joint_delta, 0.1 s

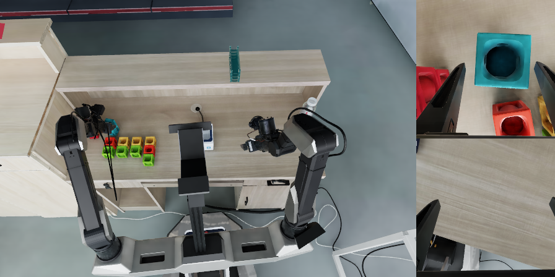R joints 14 95 -26 -30 -2 -1, 326 -256 140, 54 18 -82, 22 -97 -6, 106. L joints 13 130 -80 -13 -20 19, 531 408 79, 62 -16 -77, -26 -97 -1, 64. Camera -190 -30 1108, 50 -3 -87, -10 -99 -2

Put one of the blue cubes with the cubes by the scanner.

L496516486496504495501
